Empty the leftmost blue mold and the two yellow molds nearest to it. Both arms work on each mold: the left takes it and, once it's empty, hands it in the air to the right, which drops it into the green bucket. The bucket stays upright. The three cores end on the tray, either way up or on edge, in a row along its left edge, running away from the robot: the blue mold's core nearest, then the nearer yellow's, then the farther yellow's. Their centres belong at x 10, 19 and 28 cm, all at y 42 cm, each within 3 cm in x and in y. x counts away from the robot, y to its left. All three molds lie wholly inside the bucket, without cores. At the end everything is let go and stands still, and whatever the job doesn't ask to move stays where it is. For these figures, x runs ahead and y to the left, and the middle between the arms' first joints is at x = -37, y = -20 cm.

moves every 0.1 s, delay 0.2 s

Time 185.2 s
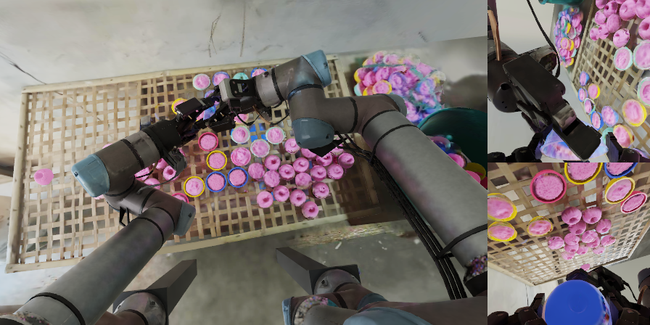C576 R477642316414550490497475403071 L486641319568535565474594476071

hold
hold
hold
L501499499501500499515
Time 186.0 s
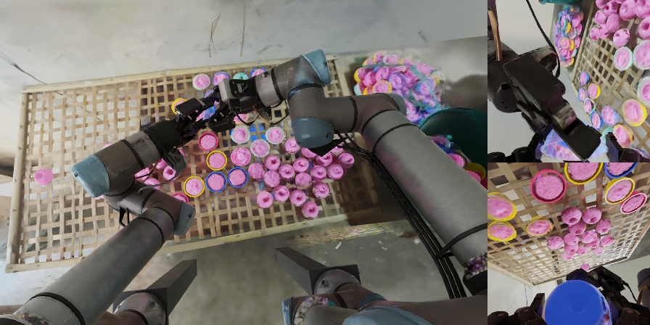C576 R477643316414550490497475403071 L486641319568535565475594476071

R527510519 L475489477
R546507514499506497490 L468497478502503508500
R562502508499511495490 L465505481505505514500
R580495497498516493490 L465520490508508523500
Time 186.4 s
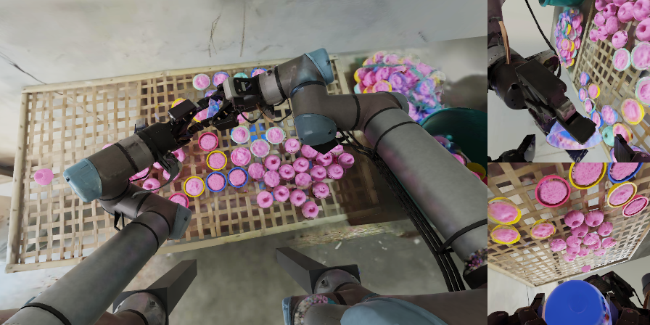C576 R480644318414550490497475403070 L483639316568535565474594477086

R592488486497521491490 L466531498511510529500
R601484479497524490490 L466540505512512534500
R605482475497525489490 L467545509513513537500
R608481473496526489490 L466548511514513539500
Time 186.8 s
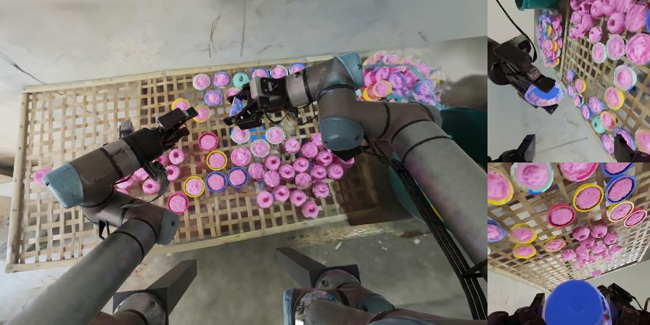C576 R498643319416554499484474405070 L474643313565542563458589484086

R608481472496526489490 L467549512514514540500
R609481471496527489490 L467550513514514540500
R609481471496527489490 L467550513514514540500
R609481470496527488490 L466550514514514540500
